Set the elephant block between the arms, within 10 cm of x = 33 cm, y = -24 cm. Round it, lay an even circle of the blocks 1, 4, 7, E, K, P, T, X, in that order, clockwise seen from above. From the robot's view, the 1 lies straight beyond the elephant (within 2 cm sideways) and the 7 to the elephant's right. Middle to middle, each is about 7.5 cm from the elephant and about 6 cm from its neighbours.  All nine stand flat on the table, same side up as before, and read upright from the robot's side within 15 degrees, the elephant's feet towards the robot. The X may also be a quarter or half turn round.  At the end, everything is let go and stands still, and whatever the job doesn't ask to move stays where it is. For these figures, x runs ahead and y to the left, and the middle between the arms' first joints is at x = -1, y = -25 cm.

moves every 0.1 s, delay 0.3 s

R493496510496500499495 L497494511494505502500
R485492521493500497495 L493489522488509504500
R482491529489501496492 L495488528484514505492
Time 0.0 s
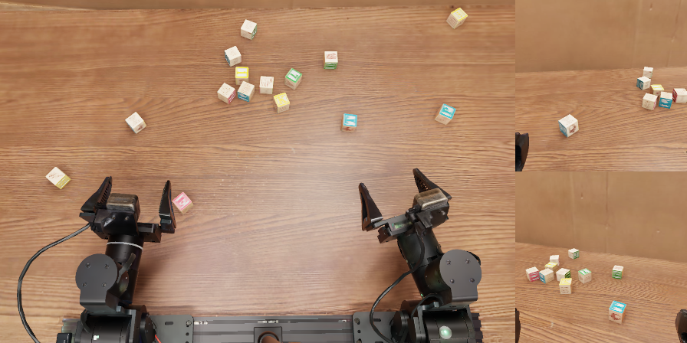C571 R556675310471504596596500529095 L449678308507509599600501493095

R485481532492503496494 L502479528488519505492
R487483534492504495492 L505481528489520506492
R485488535491504495495 L503486528489519507500
R483492535490503495493 L501489528489517508494
R483492535490503496495 L498489528489516509500
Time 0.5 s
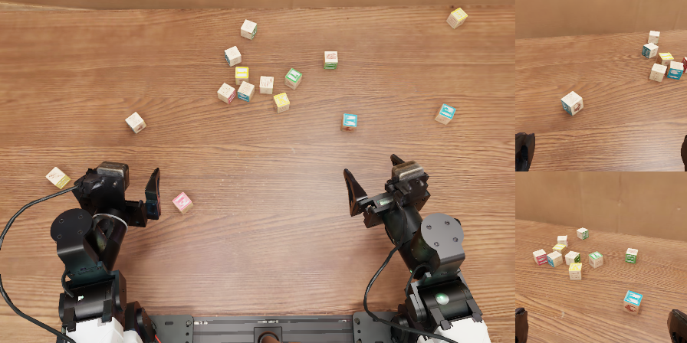C571 R548678319468525592595502532083 L444682318515538591599499484085

R482492535489503496492 L495489529489515510494
R480493536489503497494 L492488532491515511495
R479493537489502497492 L491490532491514511494
R479494537489502497494 L491492532490514512500
R477494537489502497492 L490493533490514512494
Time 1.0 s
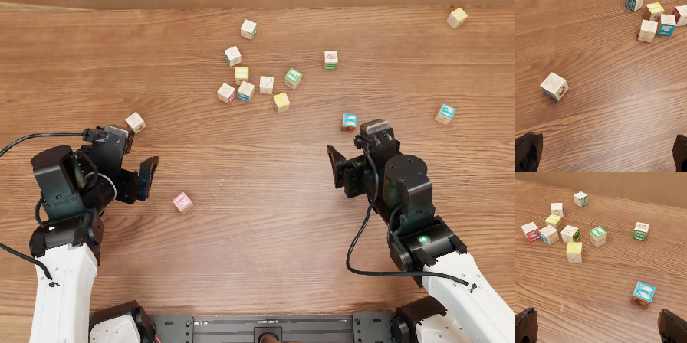C571 R541683331472547583595500532072 L444687325526562574595498468076

R476494537488502497494 L488494534491513514495
R476495537488502496492 L489496534491513514494
R475495538489501497495 L489498534490513515500
R475495539490501497500 L488499536490513515500
R474496539490501497500 L488499537490513516500
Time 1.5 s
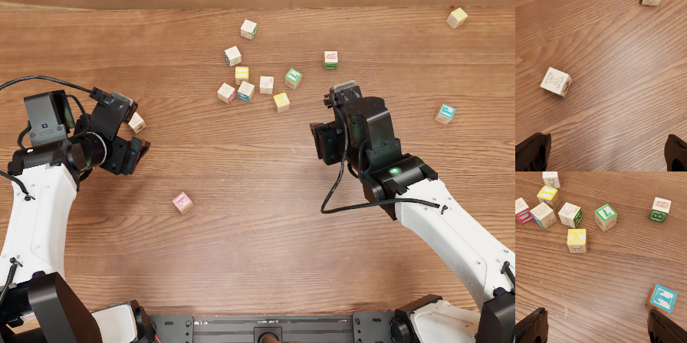C571 R533688343477570568595500532060 L440690335529581551589497454067

R473497539490501497500 L488500537490513516500
R472497539490501497500 L487501537491513517500
R472499539489501497500 L486503537491512517500
R472500538489500497500 L486504536491512518500
R471502538489500498500 L487505535491512518500
